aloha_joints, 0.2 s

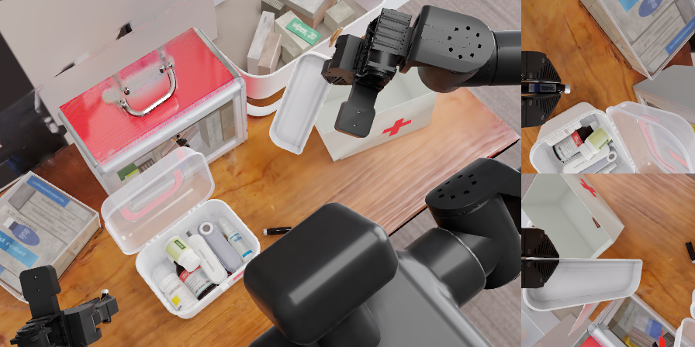R joints -42 -103 29 -146 5 17 81, 375 -333 350, 39 -15 -91, 76 61 23, 2. L joints 9 105 -9 -135 111 33 15, 343 226 170, 29 -35 -89, -47 -87 19, 15. Camera -32 158 1305, 32 -25 -91, -62 -79 0
[0.159, 1.826, -0.155, -2.354, 1.936, 0.575, 0.257, 0.14, -0.731, -1.796, 0.514, -2.553, 0.079, 0.295, 1.409, 0.02]

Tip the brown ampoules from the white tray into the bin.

[0.159, 1.826, -0.155, -2.354, 1.936, 0.575, 0.257, 0.00, -0.702, -1.749, 0.502, -2.595, 0.027, 0.398, 1.393, 0.00]
